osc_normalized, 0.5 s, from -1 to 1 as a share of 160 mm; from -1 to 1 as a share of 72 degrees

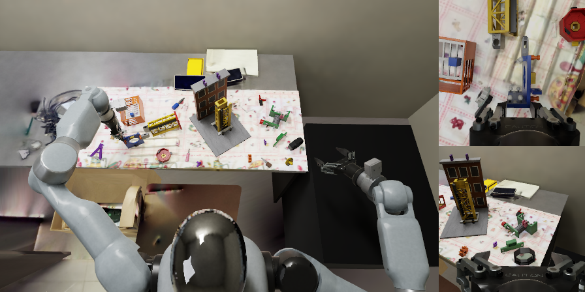R 417 -435 246, 75 34 -57, 40 -92 -2, 101. L 588 421 95, 1 -1 -100, -94 -34 0, 38. Camera -1 -19 1221, 43 -1 -90, -2 -100 0

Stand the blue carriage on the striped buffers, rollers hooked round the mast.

[0.000, 0.000, 0.000, 0.000, 0.000, 0.000, -1.00, 0.002, 0.002, 0.004, 0.000, 0.000, 0.000, 0.04]
